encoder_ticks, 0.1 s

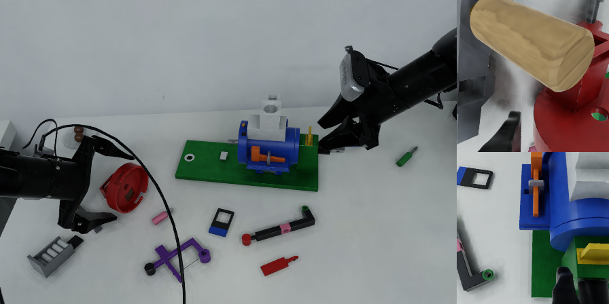R joints 4 126 -92 51 62 -105, 453 -122 105, 11 70 -70, 99 -16 0, 45. L joints 12 111 -52 -78 39 18, 393 235 55, 44 -51 -74, 68 -34 65, 98. Camera -12 20 547, 69 4 -72, 0 -100 -5
2091,3476,997,2629,2758,856,45,2182,3308,1459,1159,2488,2258,98

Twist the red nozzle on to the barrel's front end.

2091,3476,997,2629,2758,856,45,2166,3326,1453,1134,2479,2276,99
